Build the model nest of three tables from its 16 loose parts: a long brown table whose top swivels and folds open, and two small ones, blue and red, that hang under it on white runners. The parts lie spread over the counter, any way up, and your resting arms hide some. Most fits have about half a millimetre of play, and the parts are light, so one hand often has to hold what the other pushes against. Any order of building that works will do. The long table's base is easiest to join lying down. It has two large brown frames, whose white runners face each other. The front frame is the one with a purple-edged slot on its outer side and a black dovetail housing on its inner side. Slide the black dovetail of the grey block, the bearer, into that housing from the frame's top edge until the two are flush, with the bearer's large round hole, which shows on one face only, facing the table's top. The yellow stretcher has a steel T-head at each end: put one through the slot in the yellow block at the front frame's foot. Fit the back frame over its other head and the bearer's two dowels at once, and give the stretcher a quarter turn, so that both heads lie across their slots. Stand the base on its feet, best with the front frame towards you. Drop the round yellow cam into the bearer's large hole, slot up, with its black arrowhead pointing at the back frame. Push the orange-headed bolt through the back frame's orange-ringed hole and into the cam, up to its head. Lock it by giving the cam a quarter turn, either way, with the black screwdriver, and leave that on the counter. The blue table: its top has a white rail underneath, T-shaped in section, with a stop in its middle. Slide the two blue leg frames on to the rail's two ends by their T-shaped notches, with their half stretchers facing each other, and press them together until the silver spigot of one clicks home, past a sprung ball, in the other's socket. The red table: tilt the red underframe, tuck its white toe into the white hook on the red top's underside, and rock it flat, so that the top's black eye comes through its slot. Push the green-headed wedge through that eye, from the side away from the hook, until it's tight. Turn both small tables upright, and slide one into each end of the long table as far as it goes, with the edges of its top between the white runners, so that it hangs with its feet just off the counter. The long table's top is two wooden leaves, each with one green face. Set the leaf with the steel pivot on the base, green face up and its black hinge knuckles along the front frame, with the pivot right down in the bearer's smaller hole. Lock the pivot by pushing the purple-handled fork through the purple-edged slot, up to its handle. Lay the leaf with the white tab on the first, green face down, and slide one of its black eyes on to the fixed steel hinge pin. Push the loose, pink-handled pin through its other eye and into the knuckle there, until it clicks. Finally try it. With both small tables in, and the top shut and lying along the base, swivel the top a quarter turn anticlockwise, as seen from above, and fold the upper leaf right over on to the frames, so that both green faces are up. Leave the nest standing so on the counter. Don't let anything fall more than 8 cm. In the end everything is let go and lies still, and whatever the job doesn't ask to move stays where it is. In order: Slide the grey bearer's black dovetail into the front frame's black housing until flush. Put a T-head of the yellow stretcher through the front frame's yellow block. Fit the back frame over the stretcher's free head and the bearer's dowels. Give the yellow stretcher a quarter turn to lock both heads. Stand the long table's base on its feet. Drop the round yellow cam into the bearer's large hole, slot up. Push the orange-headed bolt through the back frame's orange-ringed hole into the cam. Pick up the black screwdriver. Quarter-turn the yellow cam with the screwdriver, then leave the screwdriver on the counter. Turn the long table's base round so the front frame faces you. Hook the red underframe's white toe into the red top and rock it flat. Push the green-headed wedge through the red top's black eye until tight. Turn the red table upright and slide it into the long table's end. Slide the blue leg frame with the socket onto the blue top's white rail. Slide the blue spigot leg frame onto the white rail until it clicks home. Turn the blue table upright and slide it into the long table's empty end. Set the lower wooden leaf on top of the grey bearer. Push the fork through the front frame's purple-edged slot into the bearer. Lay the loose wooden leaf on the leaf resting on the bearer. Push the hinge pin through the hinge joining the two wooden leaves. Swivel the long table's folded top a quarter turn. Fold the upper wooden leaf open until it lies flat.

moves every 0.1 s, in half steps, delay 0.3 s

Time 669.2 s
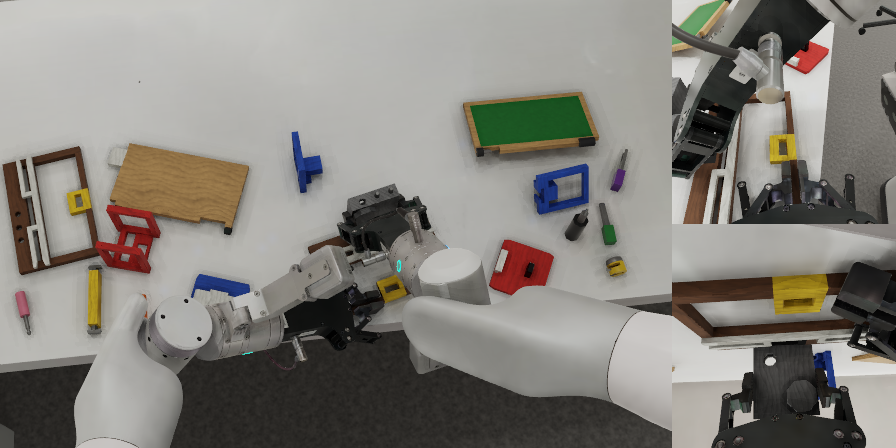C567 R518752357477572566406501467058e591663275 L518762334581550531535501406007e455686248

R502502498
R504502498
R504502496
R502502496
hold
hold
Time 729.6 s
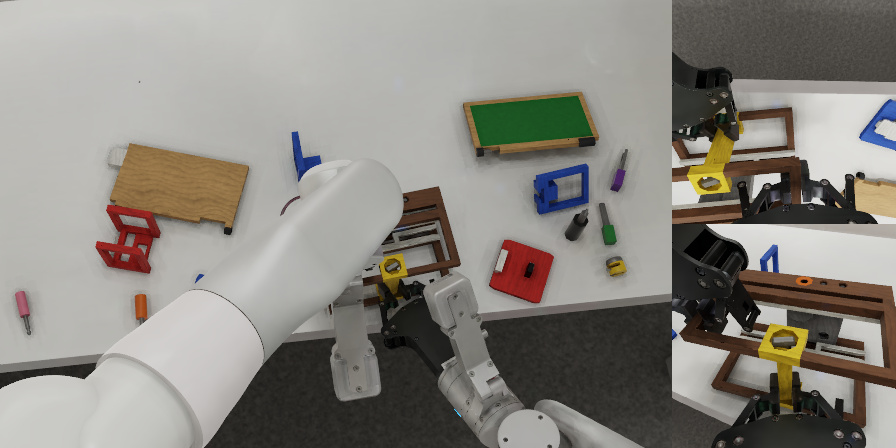C567 R522758337448535578584500555010e610701237 L504748337497599516401500483009e467650268

R506500502502468498491 L505498514500520500492
R504500504502470498491 L507500515500522498492e512512499
R502500504500470500491 L505500514500522498492e512512499
R504500504500468500491 L507500513500518498492
R502500504502468498491 L507498513500520500492
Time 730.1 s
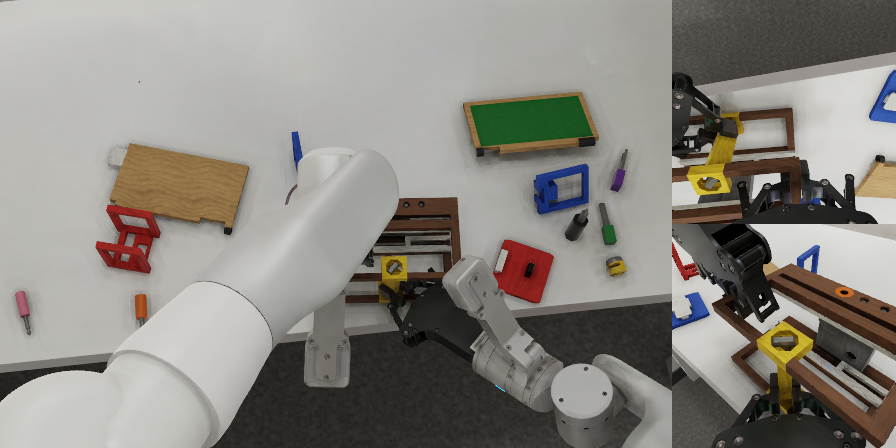C567 R522758337427535559563500577010e614696243 L505748341501599516400500503009e471650269

R500500504502468498491 L507498515500520500492
R500500504500468500491 L505500514500520500492
R500498506500476500491 L505498512502516500492
R498500506502484500491 L501498508502512500492
R496500504502492500491 L500498504500506500492
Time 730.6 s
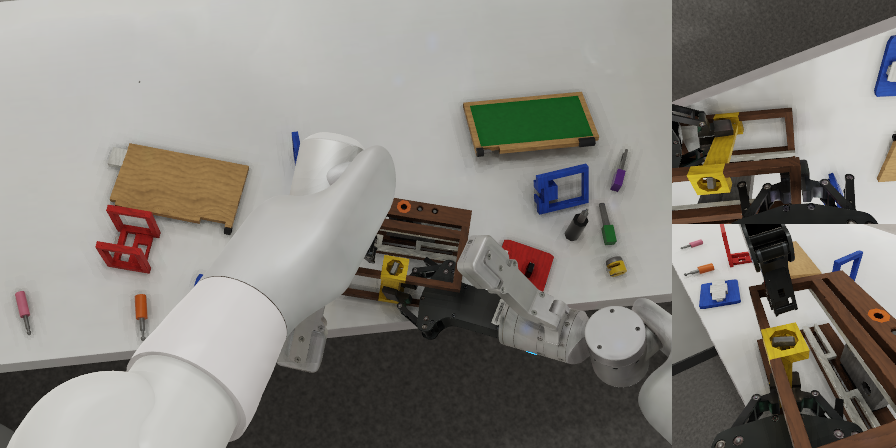C567 R522758336413535535537500593010e610692251 L506748344505599516403501522009e476652269

R496500504
hold
hold
hold
R500500500500500500515
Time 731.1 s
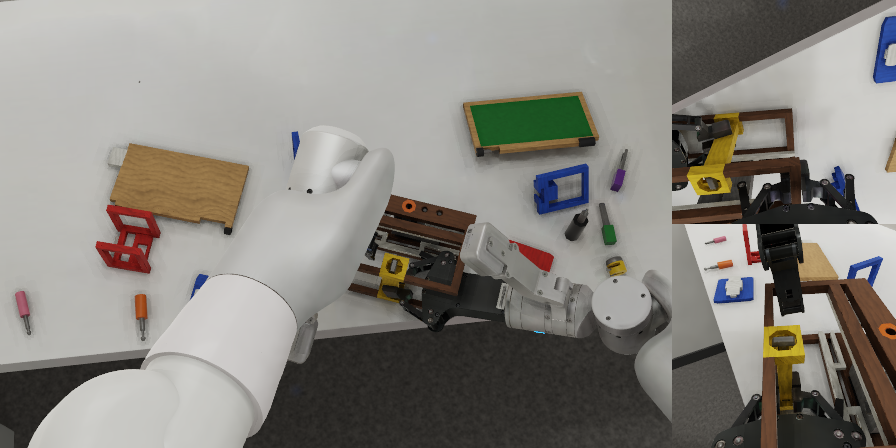C567 R521758337410534526527499596011e603690256 L507748345505599516404501529009e478653269

R502500500500500500515
R502500500500500500512
hold
R502504498
R500502498
hold
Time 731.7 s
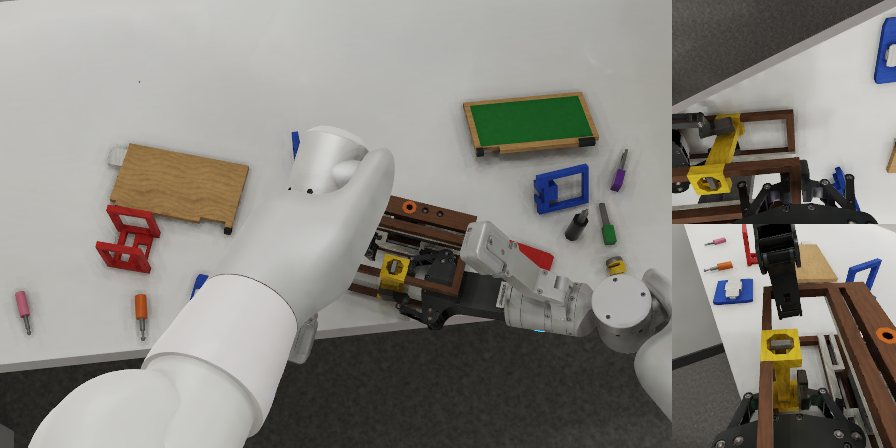C567 R521757337410534526527499596024e603690256 L507748345506599515404501529009e479653269

R506498495
R517498493
R525496494
R525494494
R520494496
R516494497
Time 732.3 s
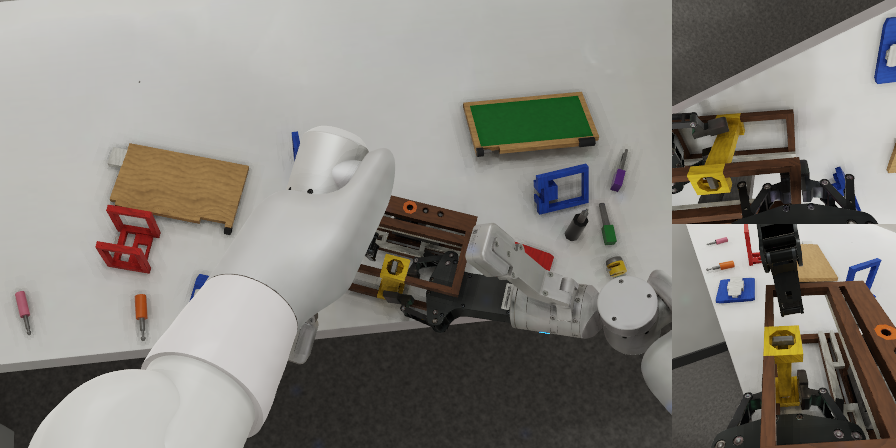C567 R523757336410534526527499596024e606689255 L507748345506599515404501529009e479653269

R514494497
R516494499
R516494499
R512494499
R506498498
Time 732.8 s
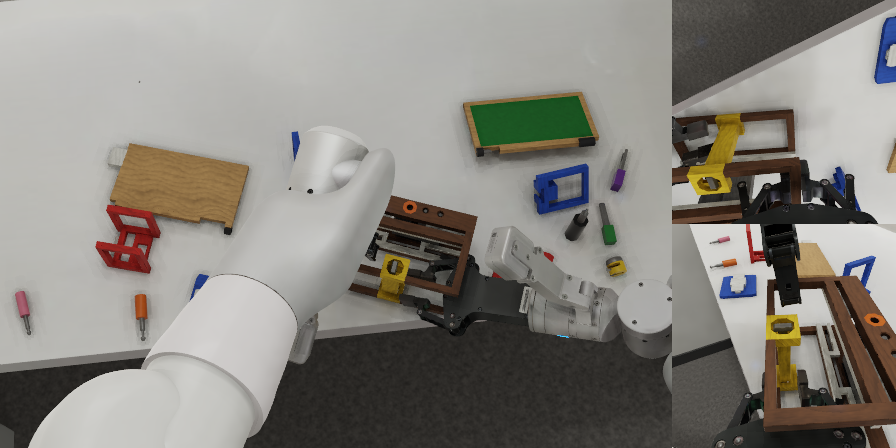C567 R527755335410534526527499596024e611689254 L507748345506599515404501529009e479653269

hold
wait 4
L500500502500500500514
L500500502500500500514
L498502498500500500512
L498504498
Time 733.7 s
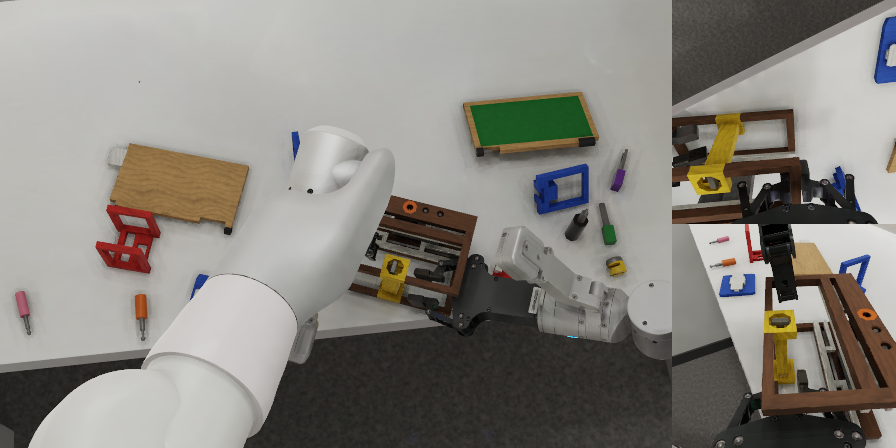C567 R529755335410534526527499596024e613689253 L507748345506599516404501529009e479653269

hold
hold
L502502496
L502492496
L498482498
